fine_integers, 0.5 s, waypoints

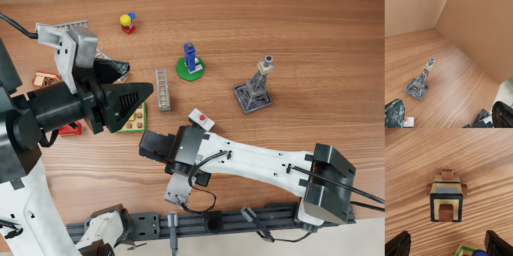R 130 53 104, 1 -1 -100, 41 91 -1, 62. L 211 128 477, 44 -85 -29, -73 -53 43, 63. Camera -4 50 883, 31 -1 -95, -7 -100 -1
13013,5348,10372,6598,30630,-119,6216,21079,12830,47692,19170,-6221,10673,6339

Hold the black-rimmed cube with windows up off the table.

12584,5546,9856,6520,30746,-2,6112,21075,12827,47711,19171,-6226,10681,6342
